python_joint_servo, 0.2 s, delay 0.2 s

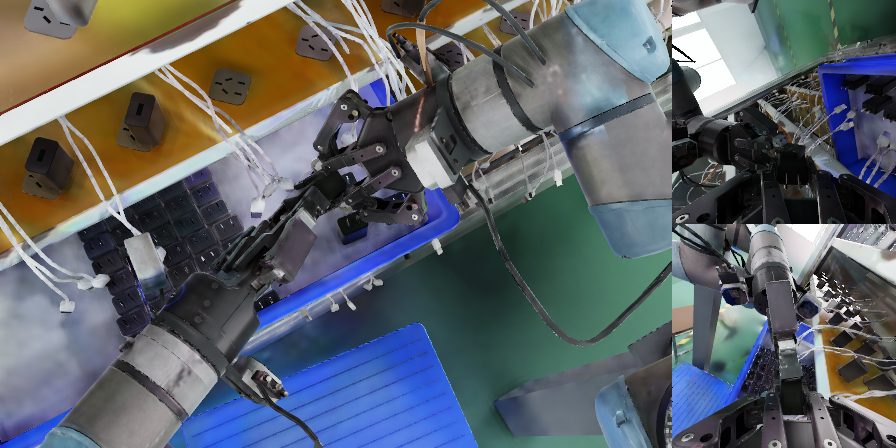R joints 84 -97 148 -153 -38 71, 358 -93 52, 20 76 -61, 88 12 45, 25. L joints 22 -51 138 -254 -87 -60, 350 -74 60, 42 -89 -20, 38 37 -85, 36. Camera 151 3 753, 23 -13 -96, -49 -87 0
right.servo_j([1.471, -1.693, 2.585, -2.670, -0.664, 1.239])
right.gripper.move(0.025)
left.servo_j([0.380, -0.894, 2.405, -4.441, -1.515, -1.044])
left.gripper.move(0.036)

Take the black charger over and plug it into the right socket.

right.servo_j([1.482, -1.713, 2.571, -2.664, -0.709, 1.216])
right.gripper.move(0.010)
left.servo_j([0.380, -1.205, 2.623, -4.073, -1.469, -1.042])
left.gripper.move(0.049)
